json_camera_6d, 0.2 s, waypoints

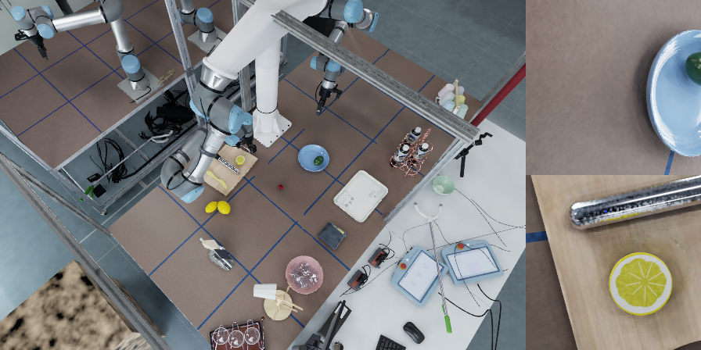R -92 -166 2110, 0 45 89, -60 -71 36, 80. L 358 -399 2173, -21 82 53, -33 45 -83, 51. Camera 1939, 0 -45 -89
{"right": {"position": [-0.092, -0.166, 2.110], "rotation": [-0.796, 0.541, -0.271, -0.605, -0.711, 0.358], "gripper": 0.080}, "left": {"position": [0.358, -0.399, 2.173], "rotation": [0.920, 0.350, -0.174, -0.328, 0.450, -0.831], "gripper": 0.051}}

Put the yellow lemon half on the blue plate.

{"right": {"position": [-0.107, -0.167, 2.108], "rotation": [-0.798, 0.540, -0.268, -0.603, -0.712, 0.360], "gripper": 0.080}, "left": {"position": [0.358, -0.399, 2.173], "rotation": [0.921, 0.348, -0.176, -0.329, 0.453, -0.829], "gripper": 0.050}}
